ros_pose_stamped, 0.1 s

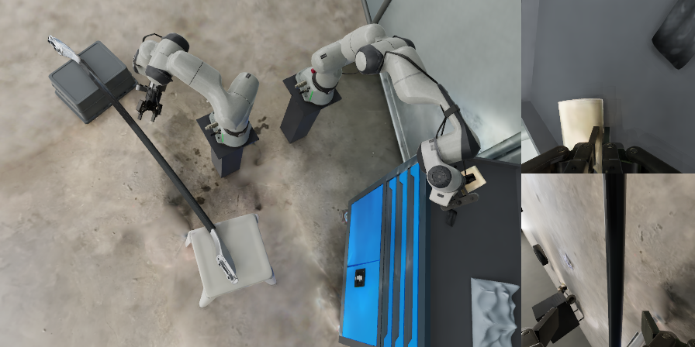R -352 -588 373, 54 -66 -51, 6 64 -77, 88. L 721 310 984, 20 64 -74, -17 -72 -67, 7. Camera 622 -669 2312, -21 23 -95, 49 86 10
right_pose: {position: {x: -0.3518, y: -0.5875, z: 0.3734}, orientation: {x: -0.095, y: 0.865, z: -0.413, w: 0.269}}
right_gripper: {position: 0.0876}
left_pose: {position: {x: 0.7212, y: 0.3101, z: 0.9842}, orientation: {x: -0.925, y: 0.116, z: -0.061, w: 0.356}}
left_gripper: {position: 0.0073}

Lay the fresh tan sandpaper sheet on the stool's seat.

right_gripper: {position: 0.0873}
left_pose: {position: {x: 0.7173, y: 0.3097, z: 0.9849}, orientation: {x: -0.926, y: 0.113, z: -0.056, w: 0.355}}
left_gripper: {position: 0.0000}
